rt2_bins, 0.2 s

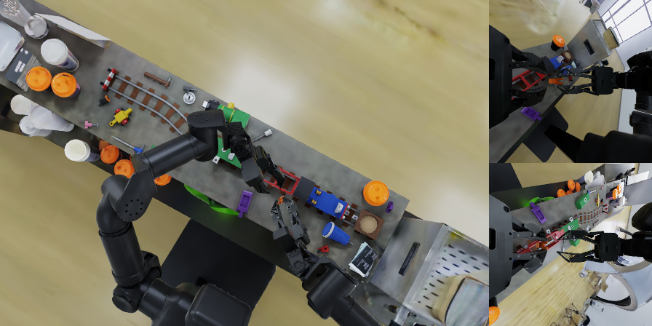R 422 -13 222, 53 55 -65, 83 -49 25, 20. L 447 28 230, -23 -69 -68, -82 52 -25, 34. Camera 389 102 1438, 6 4 -100, 52 -85 0

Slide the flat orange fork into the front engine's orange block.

0 129 127 135 111 123 144 255 128 128 128 128 128 128 164
